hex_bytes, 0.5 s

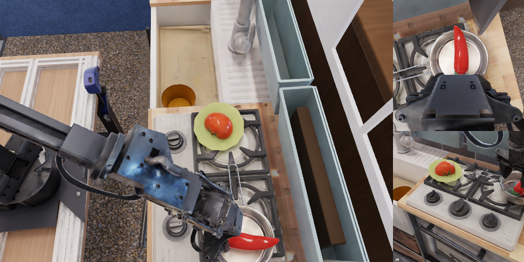R 34 421 61, 29 96 -5, -20 0 -98, 37. Camera 515, 0 89 45, 100 0 0

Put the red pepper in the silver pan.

7477CE73F800803800585
